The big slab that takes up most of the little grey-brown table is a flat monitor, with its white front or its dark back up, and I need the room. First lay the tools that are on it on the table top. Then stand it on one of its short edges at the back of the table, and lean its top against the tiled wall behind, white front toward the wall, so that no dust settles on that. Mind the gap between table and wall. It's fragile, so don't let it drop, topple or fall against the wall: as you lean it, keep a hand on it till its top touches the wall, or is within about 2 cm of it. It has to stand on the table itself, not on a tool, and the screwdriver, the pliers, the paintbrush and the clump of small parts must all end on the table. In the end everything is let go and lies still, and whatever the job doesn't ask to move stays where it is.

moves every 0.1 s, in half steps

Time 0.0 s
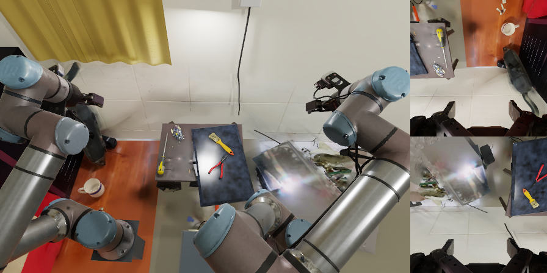C558 R604659376501587549400500502087 L398659383502588547400500503087

R505508496494508508462 L516510499500502500477
R510518492490518515462 L534520497497504500477
R521538483478538536462 L572546494494506501477
R532554476467558550490 L605566490493510503490
R542570468459574566471 L638588487490512503490
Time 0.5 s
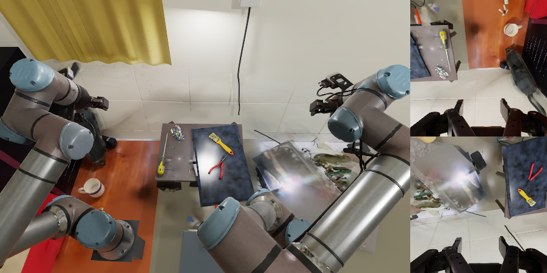C558 R605662375498590544401491512064 L404663382502589546400500505064

R545580463451586578486 L661602483490516503500
R550588460446594584500 L676612482488516504500
R550590460444598588500 L685616480488518504500
R550590460443600589500 L689618481488518504500
R550590460443600589500 L690622479488518504500
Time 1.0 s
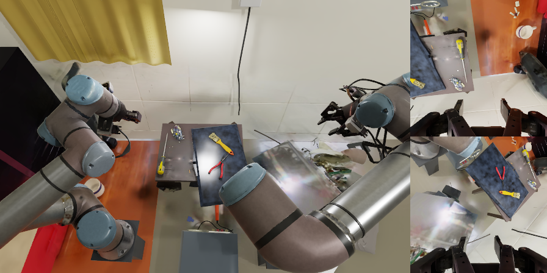C558 R613676369472593524433463564050 L432680380505592540401499514064

R552590461443600589500 L690622479488518504500
R552590461443600589500 L691622478488518504500
R552588461444600590500 L691622478488518504500
R552590461443600592500 L691622478488518504500
R551586462445596589500 L691622478488518504500
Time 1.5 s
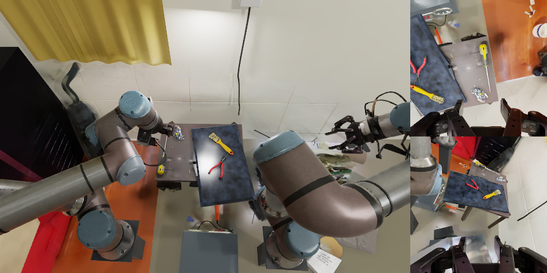C558 R621690363442579521493470595050 L460698377506594533403498524064

R548584466446594587500 L693622479488518504500
R541570473455578571500 L693624479488518504500
R535556478464562558500 L692624480485518504500
R523538484475542539500 L692622480486518502500
R514522490486526524500 L692622480486518502500
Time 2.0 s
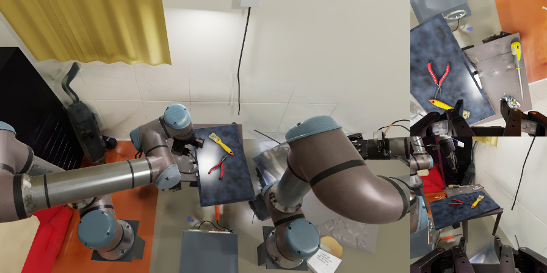C558 R627699359428562530535495594050 L486715375507596527405498532064

R508512496492514514500 L686630481486520502500
R504506498495506507500 L680638480488520504500
L661646483488518504500
L642652485488518504500
L610634486490514503500
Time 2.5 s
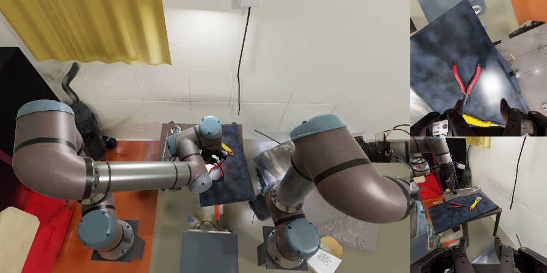C558 R628701358426559533540500592050 L514737372508598519409499542064

L583612490492512501500
L553576493494508501500
L532548496
L518526498
L510512500
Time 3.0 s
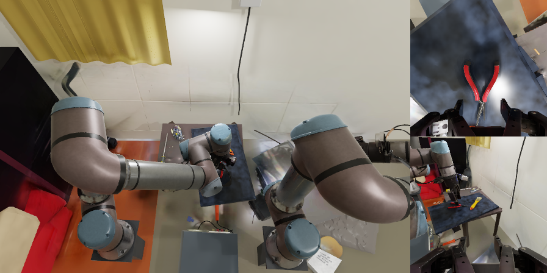C558 R628701358426559532540500592050 L522748371508598516411500545064

L506506499
L503502500
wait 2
L500514500
L499528502
L498538503
L496546502
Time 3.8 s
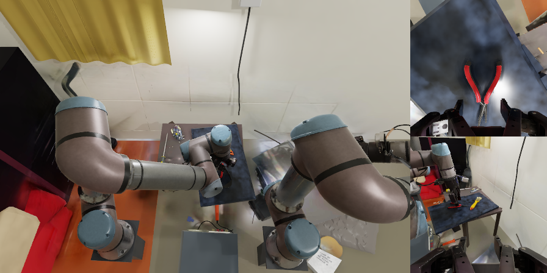C558 R628701358426559532540500592050 L523750371508598516411500546064

L496546502
L497544500
L497534500
L497524500
L497514500500500500460
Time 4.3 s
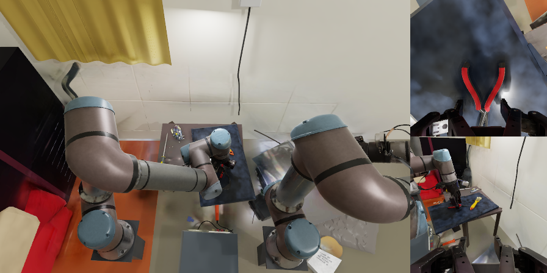C558 R628701358426559532540500592050 L522756372508598515411500546064

L497508500500500500460
L497506500500500500460
L498504499
L498504499500500500460
L498502499500500500463
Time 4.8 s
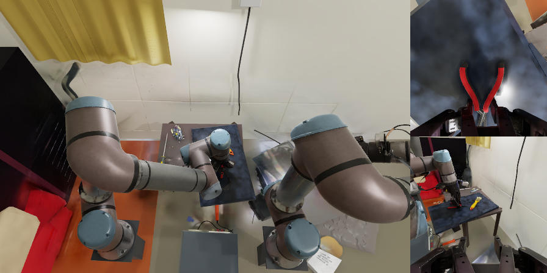C558 R628701358426559532540500592050 L522757372508598516411500546032

L498484499500500500468
L498466499500500500468
L482426502499496502468
L466388503500492500490
L415402506500488500490
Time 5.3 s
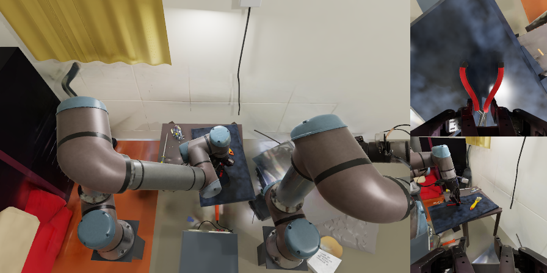C558 R628701358426559532540500592050 L521752371508599515411500546032

L367428509500486500490
L327466511500484500490
L299494511500484500490
L295510510500486500490
L298518510500486500490
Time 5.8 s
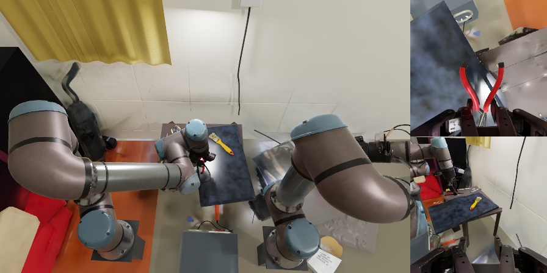C558 R628701358426559532540500592050 L496744373506599516407500538032

L332518507500488500490
L365516505500490500490
L410510503500494500490
L446506501
L470502501
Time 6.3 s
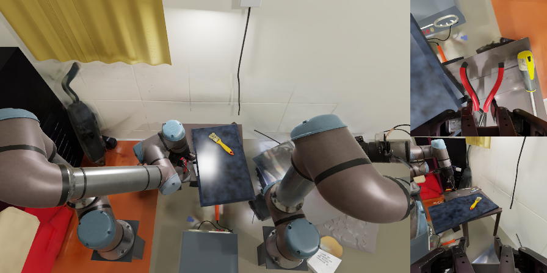C558 R628701358426559532540500592050 L477747374505599516406500534032

L486500500
L493500500
L496500499
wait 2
L499514502
L499530502
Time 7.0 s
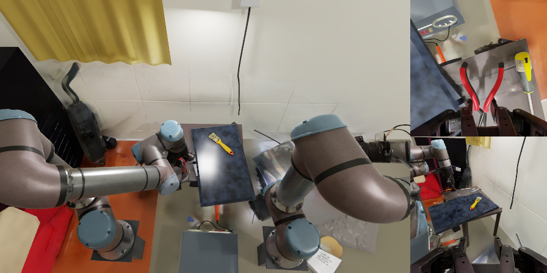C558 R628701358426559532540500592050 L476747374506599516406500534032

L499556504
L498578503
L498578503
L499572502
L497562500
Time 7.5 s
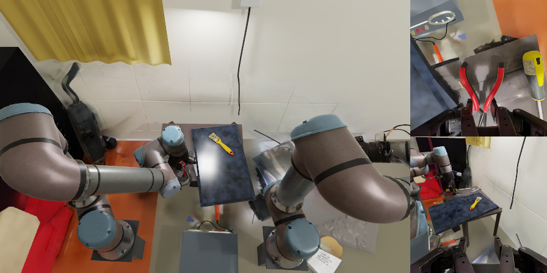C558 R628701358426559532540500592050 L476757375506599516406500534032

L498552499
L498538499500500500518
L498526499500500500518
L500516500500500500518
L500508500500500500518
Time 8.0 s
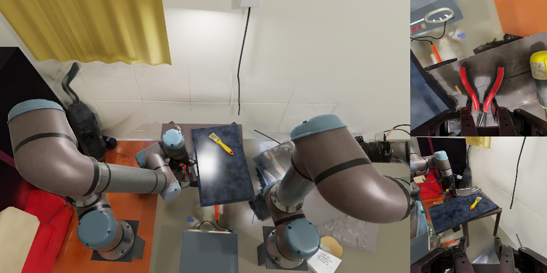C558 R628701358426559532540500592050 L476762375506598516406500534042

L500486500500500500516
L498464499
L511422505497478500500
L524384514494456498500
L568384538490430498500
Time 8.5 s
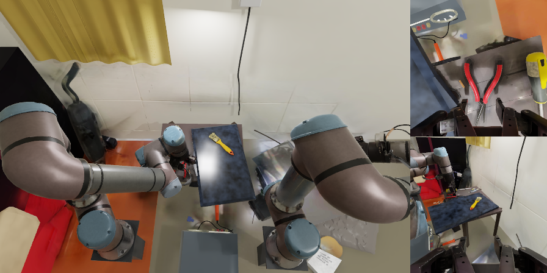C558 R628701358426559532540500592050 L477755375505599516404500527050

L611394558488414496500
L646416578485404497500
L671436590485400497500
L684450597483398496500
L690458601483396496500
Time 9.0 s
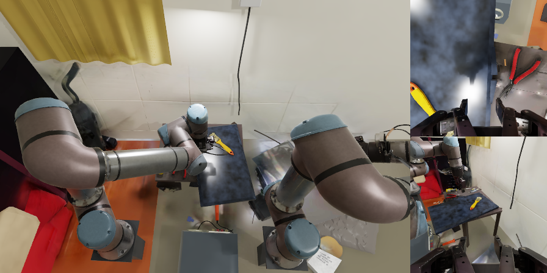C558 R628701358426559532540500592050 L499742386501600509402503479050

L681492597483396496500
L671522590482394497500
L632546570485412497500
L598558552488428499500
L560548532493452500500
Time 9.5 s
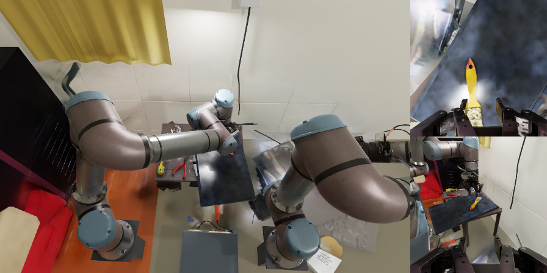C558 R628701358426559532540500592050 L520744398500600502422501438050

L533534519496472499500
L516522509497484500500
L507512505498492499500
L503506502
L502504501
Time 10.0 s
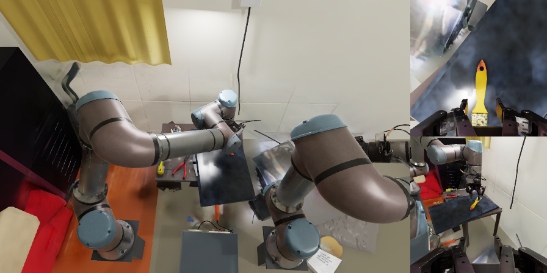C558 R628701358426559532540500592050 L524748400500600500430500428050

hold
hold
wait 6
L499514502500506500500
L496530502500510500500
L498542503500508500500
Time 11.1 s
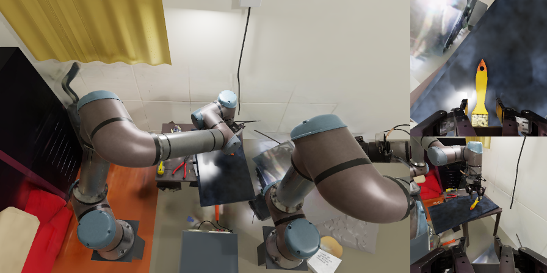C558 R628701358426559532540500592050 L524750400500600500429500429050

L499548502500506500500
L499546502
L500544500
L500534500
L500522500
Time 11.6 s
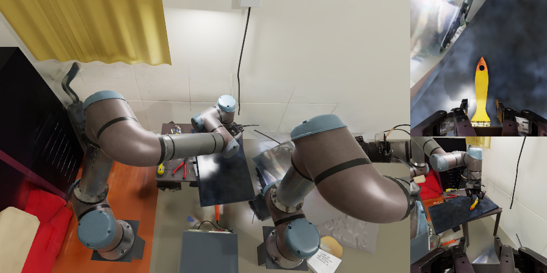C558 R628701358426559532540500592050 L524756400500600500428500430050

L500514500500502500460
L502508501500502500460
L502504501500502500460
hold
L502500501500500500463
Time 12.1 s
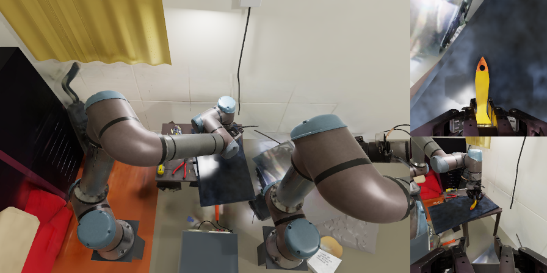C558 R628701358426559532540500592050 L524757401500600500428500431020

L500500500500500500477
L500476500500500500482
L500456500500500500482
L483416496500524500482
L467380491501548498490
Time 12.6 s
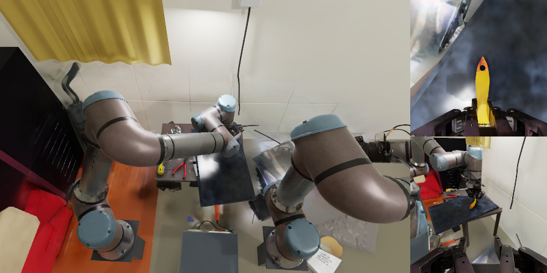C558 R628701358426559532540500592050 L524755400499600499427499431018

L415396475501572498490
L367424460501588498490
L325460446501598498490
L301486439500600500490
L287502434501602498490
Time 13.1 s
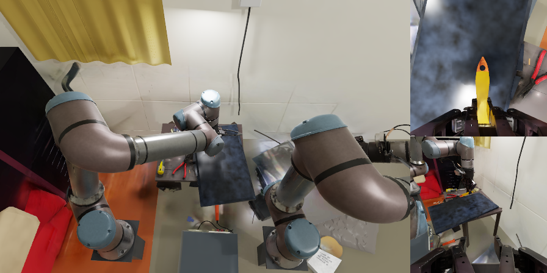C558 R628701358426559532540500592050 L504744394500600499404499471018

L281510432501602498490
L285514435501600498490
L291516436501596498490
L327514447501580498490
L362510457501564498490
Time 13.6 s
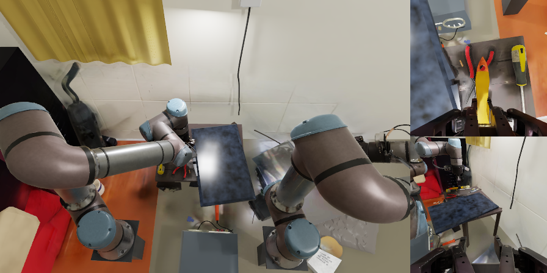C558 R628701358426559532540500592050 L473746385500600499402500520018

L409506470501542498490
L444502483503526500490
L471500492502514501490
L487498498502506501490
L496498499
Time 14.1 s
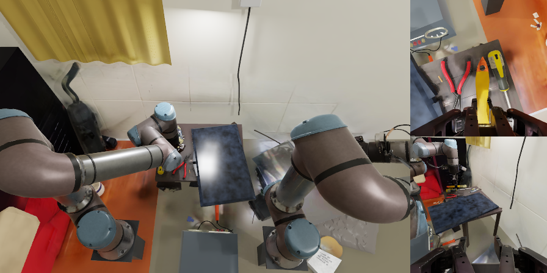C558 R628701358426559532540500592050 L464747382499600500406500534018

hold
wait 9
L500516500
L500530500
L500556500
L498580499
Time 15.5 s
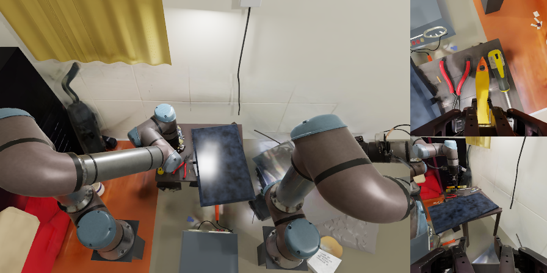C558 R628701358426559532540500592050 L464749382500600500406499534018

L498580499
L498574499
L498562499
L500552500
L500538500500500500518
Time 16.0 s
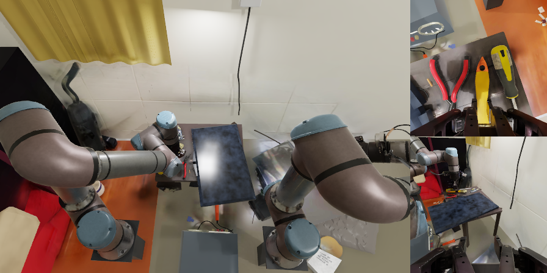C558 R628701358426559532540500592050 L464760382500600500406499534018

L500526500500500500518
L500516500500500500518
L500510500500500500518
L498488499498500499514
L498468499
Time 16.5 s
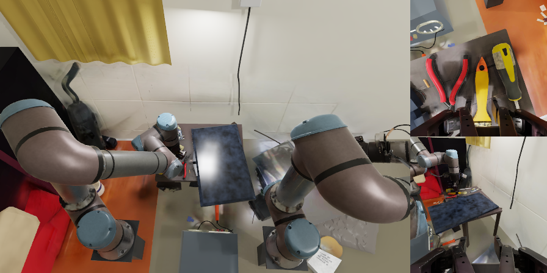C558 R628701358426559532540500592050 L463762382500600500406500534036

L503430495505480496500
L512398494513458492500
L534394472522430489515
L555400453528412485515
L577422425531398483514
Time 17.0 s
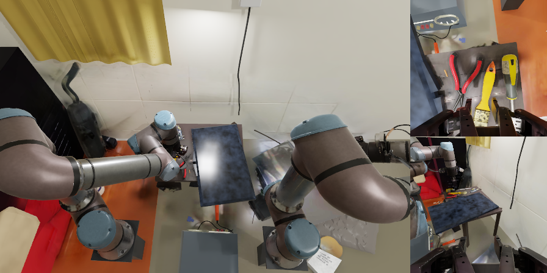C558 R628701358426559532540500592050 L467749379502600508401502510041

L598442405534392480515
L613456391535388478500
L621464382537388479500
L626468376538386478500
L631470369538382478500
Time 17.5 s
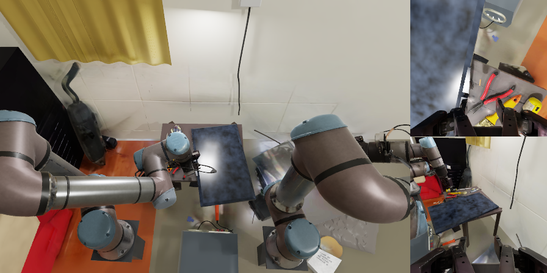C558 R628701358426559532540500592050 L480743366502597524407511464050

L637474364545386470500
L643476358554388465500
L653478351568398455500
L661484344583406448500
L670486338593414443500
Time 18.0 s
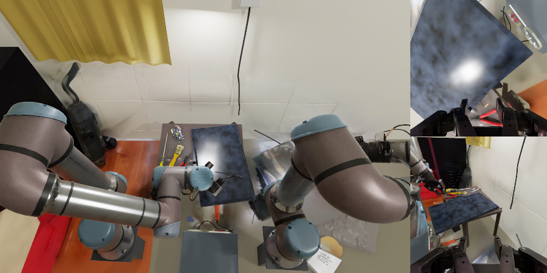C558 R628701358426559532540500592050 L498741349496589546439534429050

L674488331604420439500
L677496331612424434500
L678502329619426432500
L666526343626436432500
L653548355634446435500
